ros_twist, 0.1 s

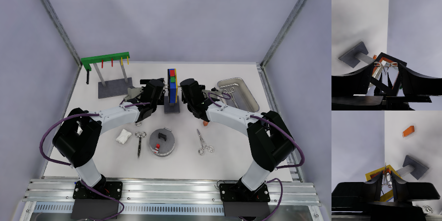R 440 -64 160, 87 -6 -49, -49 -5 -87, 24. L 439 49 164, 88 -1 -47, 47 2 88, 73. Camera -110 12 854, 52 2 -85, 2 -100 -1

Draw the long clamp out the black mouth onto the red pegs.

right_twist: {linear: {x: -0.036, y: -0.034, z: 0.047}, angular: {x: -0.03, y: -0.02, z: 0.19}}
right_gripper: {position: 0.024}
left_twist: {linear: {x: -0.002, y: 0.019, z: 0.030}, angular: {x: -0.10, y: -0.06, z: -0.19}}
left_gripper: {position: 0.032}
